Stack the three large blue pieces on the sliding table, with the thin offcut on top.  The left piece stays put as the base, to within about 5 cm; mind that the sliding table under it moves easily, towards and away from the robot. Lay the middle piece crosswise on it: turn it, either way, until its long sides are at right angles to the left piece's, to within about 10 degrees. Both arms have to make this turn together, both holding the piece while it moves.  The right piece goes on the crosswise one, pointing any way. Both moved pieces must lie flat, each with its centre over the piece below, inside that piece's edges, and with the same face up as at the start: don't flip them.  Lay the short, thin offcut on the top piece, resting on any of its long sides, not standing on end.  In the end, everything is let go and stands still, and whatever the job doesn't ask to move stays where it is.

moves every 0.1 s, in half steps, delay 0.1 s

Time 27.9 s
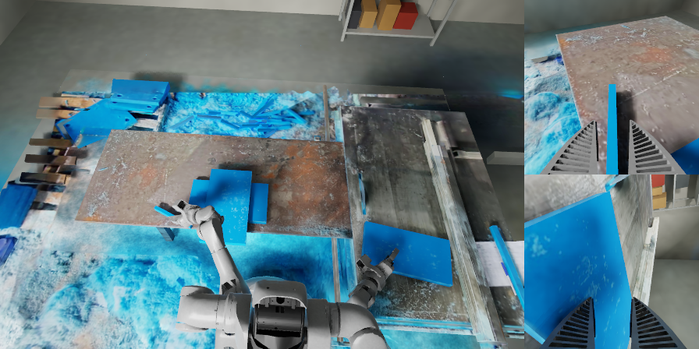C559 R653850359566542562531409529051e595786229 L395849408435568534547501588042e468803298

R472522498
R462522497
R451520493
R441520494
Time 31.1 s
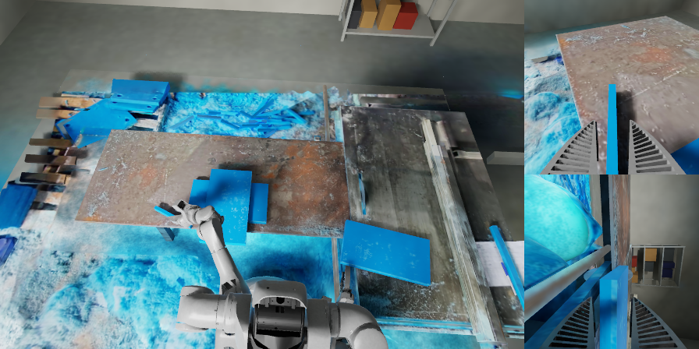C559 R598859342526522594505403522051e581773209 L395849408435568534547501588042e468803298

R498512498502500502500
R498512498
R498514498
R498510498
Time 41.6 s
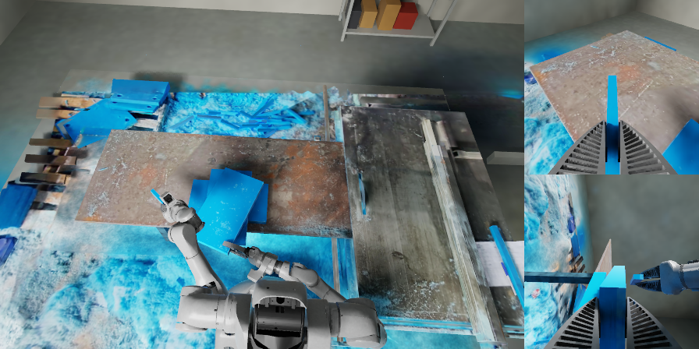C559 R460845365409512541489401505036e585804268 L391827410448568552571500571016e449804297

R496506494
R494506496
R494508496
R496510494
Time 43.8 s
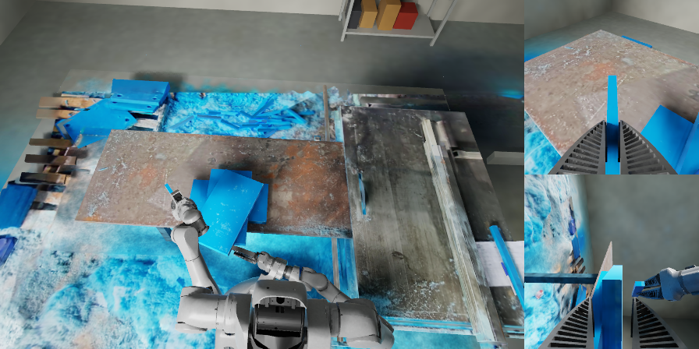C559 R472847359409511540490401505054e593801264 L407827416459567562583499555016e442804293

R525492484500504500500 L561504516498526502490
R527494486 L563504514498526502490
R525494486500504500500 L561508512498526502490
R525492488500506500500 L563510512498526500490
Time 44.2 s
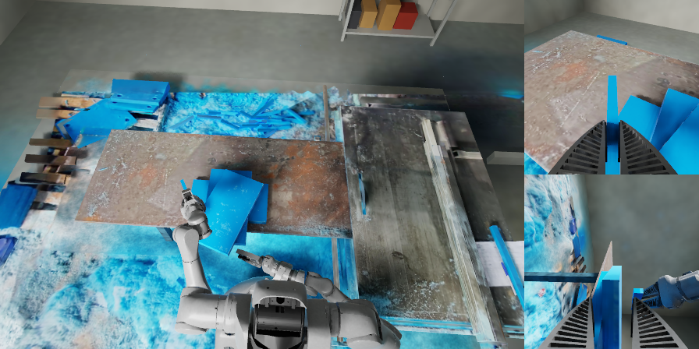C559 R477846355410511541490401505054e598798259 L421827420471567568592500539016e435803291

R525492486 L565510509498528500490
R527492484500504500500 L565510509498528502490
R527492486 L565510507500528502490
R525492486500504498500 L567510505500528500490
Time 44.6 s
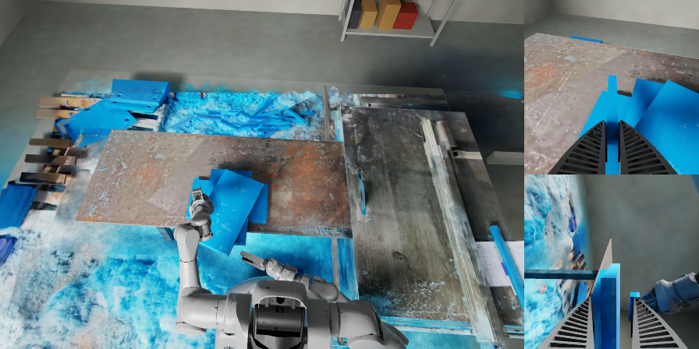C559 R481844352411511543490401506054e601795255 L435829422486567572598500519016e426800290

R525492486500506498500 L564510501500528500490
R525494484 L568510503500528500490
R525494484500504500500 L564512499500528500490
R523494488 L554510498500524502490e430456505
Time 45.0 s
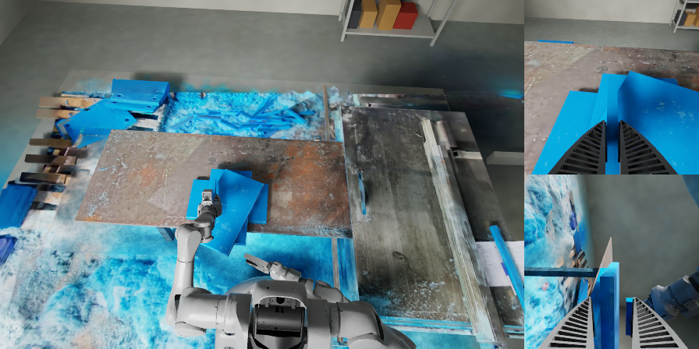C559 R486842349412512546490401506054e605792251 L450831422502568574600499498016e417796290

R516496493 L532508498500514502490e436456507
R514496495500504500500 L518510501500512502490
R514494497 L524512500500512502490
R512494495 L524512498500512500490
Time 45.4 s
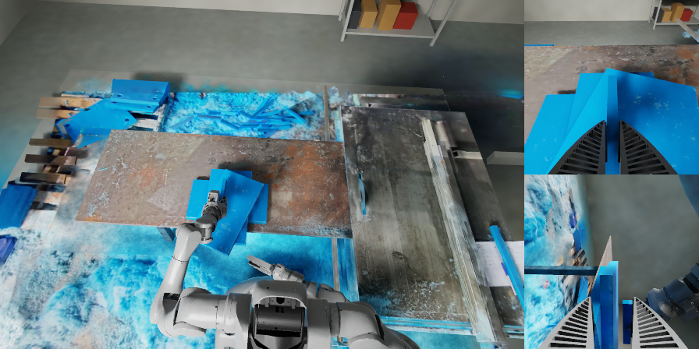C559 R488842347413512547490401506054e607790248 L457833421509568573599500487016e408789291

R512494497 L520510499500510500490e462464507
R510496497 L514508499500506500490e463462509
R508498501 L502504502500504502490
R508496501502504500500 L500508502
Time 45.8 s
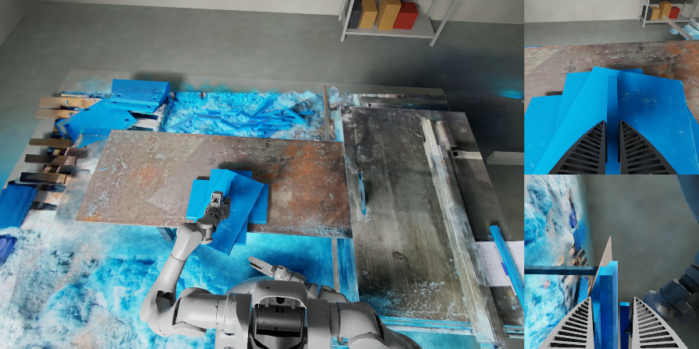C559 R489841346413512547490401506054e608789247 L461835421513568572598500482016e403784292

R510494499 L502510500
R510496495 L500510502
R512498497 L502512500e488486499
R512496497 L500512500e486484501
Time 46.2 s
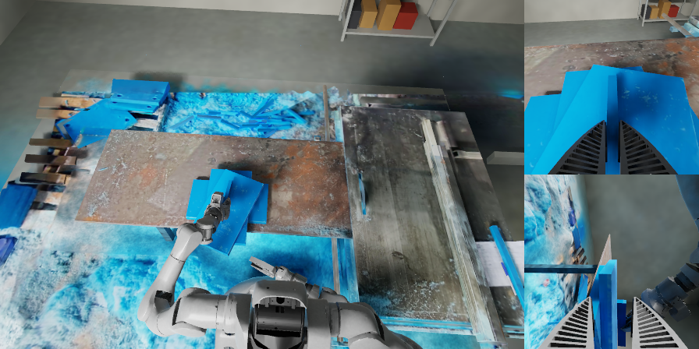C559 R491840345413511548490401506054e609787246 L461837421514568572598500481016e402783292

R510496497 L496508502
R506498500 L500506500500500500524
R502498504 L502502500502500500524
R502498504 L502502500502500500518
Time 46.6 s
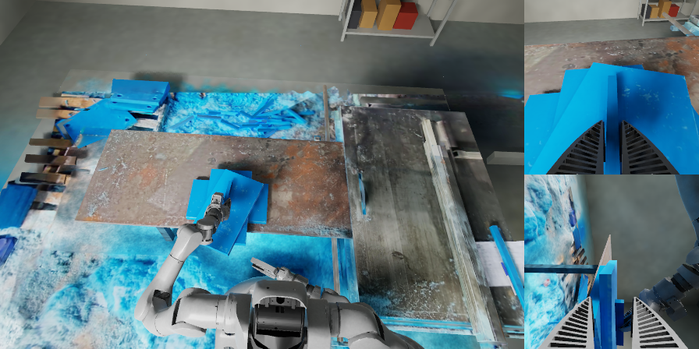C559 R492840344413512548490401506054e610786245 L460838421513568572598501481036e400781292

R502498504
R502498504
R502498504
R502498504
R502498504
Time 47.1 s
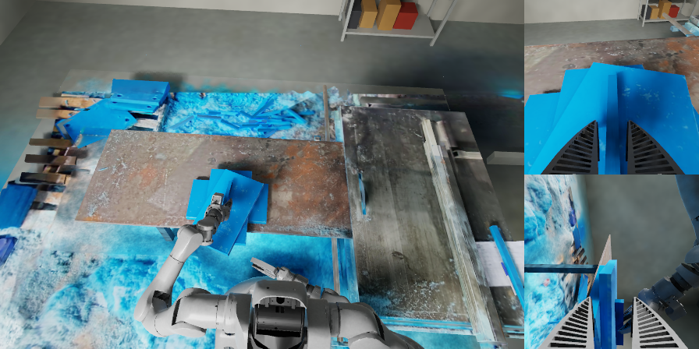C559 R492840345413511548490401506054e610786245 L461838421513567573598501481039e400781292

hold
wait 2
L498460494504500498500
L497420490508500497500
L493412480510500499500
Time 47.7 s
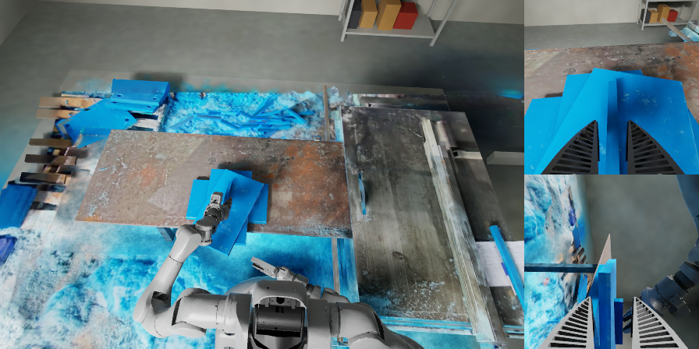C559 R492840345413511549490401506054e610786245 L460829421514565575598500482039e399781289

L490416475512500499500
L482422467512500497500
L475426462512502497500e472466442
L490466471e479472463
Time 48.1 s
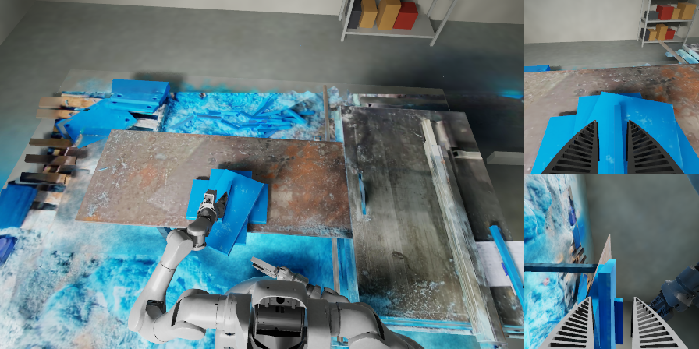C559 R492840345413511549490401506054e610786245 L455810416515556581598500482039e397778282

L503500484
L504504496
hold
hold
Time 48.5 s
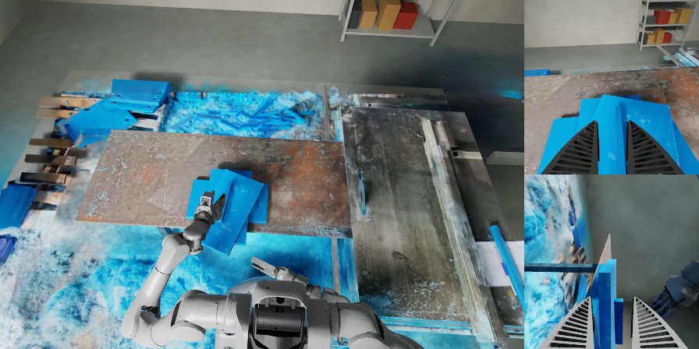C559 R492840345413511549490401506054e610786245 L455810414515556581598501481039e395776279

hold
hold
hold
hold
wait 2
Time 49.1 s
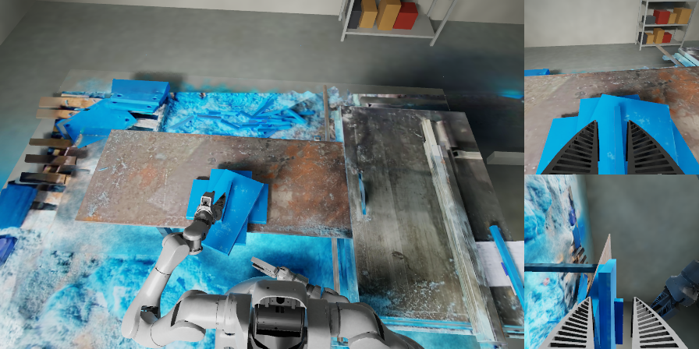C559 R492840345413511549490401506054e610786245 L456810414515556581598500481039e395776279

hold
hold
hold
hold
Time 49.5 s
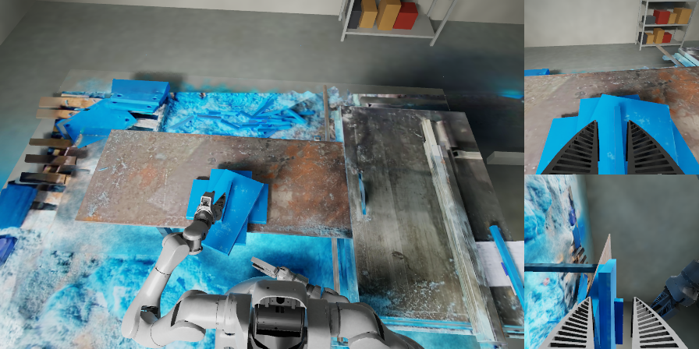C559 R492840345413511549490401506054e610786245 L456810414515556581598500481039e395776279

done
